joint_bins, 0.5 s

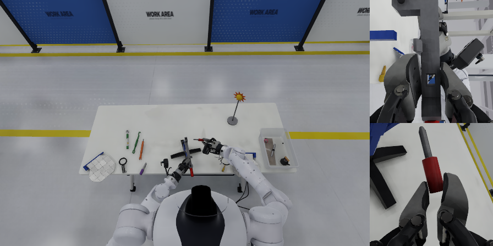R joints -53 -57 45 -82 -93 -22 -7, 541 -57 162, 58 76 -29, 72 -32 61, 17. L joints 98 -66 -62 -113 -7 -1 -1, 390 42 188, 82 -57 -7, 3 -7 100, 22. Camera -94 26 1335, 55 3 -84, 2 -100 -3

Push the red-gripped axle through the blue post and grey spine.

138 124 120 136 119 122 113 0 128 128 128 128 128 128 128 0
